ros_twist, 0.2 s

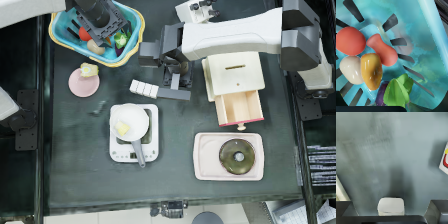R 130 -67 24, -3 -12 -99, 24 96 -12, 36. L 212 131 79, 17 -4 -98, 50 -86 12, 58. Camera -114 4 721, 13 -1 -99, -11 -99 -1

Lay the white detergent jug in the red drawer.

right_twist: {linear: {x: 0.000, y: 0.001, z: 0.055}, angular: {x: 0.00, y: 0.00, z: 0.00}}
right_gripper: {position: 0.000}
left_twist: {linear: {x: -0.018, y: 0.011, z: 0.148}, angular: {x: 0.02, y: 0.01, z: 0.00}}
left_gripper: {position: 0.058}
